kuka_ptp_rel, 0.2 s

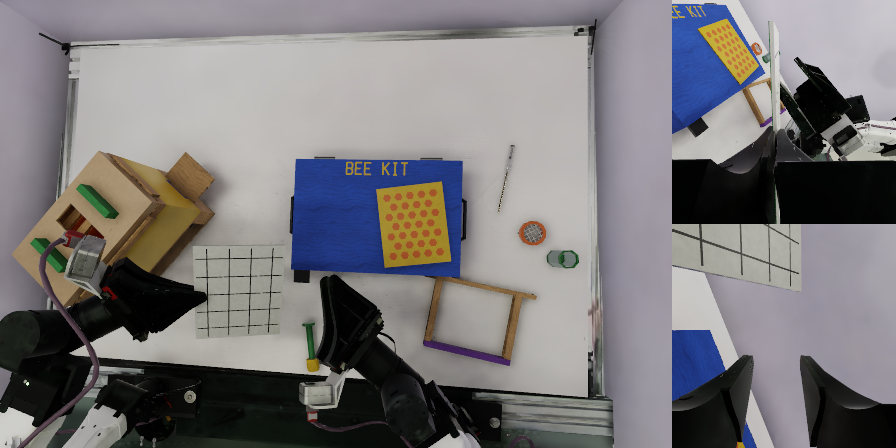R joints 39 51 16 46 -11 -66, 263 -99 253, 64 75 19, 17 -37 91, 40. L joints -17 58 45 6 45 -49, 253 86 304, 47 -87 -10, -48 -35 80, 3. Camera 327 -194 896, 5 13 -99, 4 -99 -13

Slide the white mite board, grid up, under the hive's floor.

R: PTP_REL {A1 -2.97, A2 2.45, A3 -1.17, A4 5.68, A5 -8.66, A6 -4.13}
R: GRIP(38.8)
L: PTP_REL {A1 0.86, A2 0.75, A3 -3.00, A4 7.89, A5 0.84, A6 -10.09}
L: GRIP(0.0)
